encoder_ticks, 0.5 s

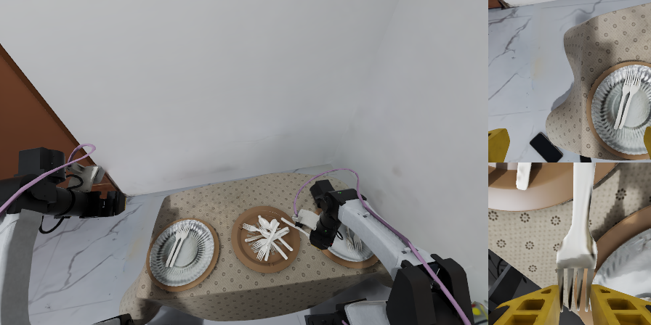R joints 7 82 59 -67 0 -46, 231 -283 99, 0 -1 -100, 80 -60 1, 20. L joints 13 78 98 -83 5 10, 279 360 303, 47 2 -88, 2 -100 -1, 94. Camera -47 -26 795, 69 -2 -73, -5 -100 -2
2128,2978,2723,1281,2054,1526,20,2195,2933,3163,1106,2105,2167,94

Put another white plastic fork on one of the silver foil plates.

1930,2962,2681,1325,2041,1601,16,2195,2933,3163,1106,2105,2167,94
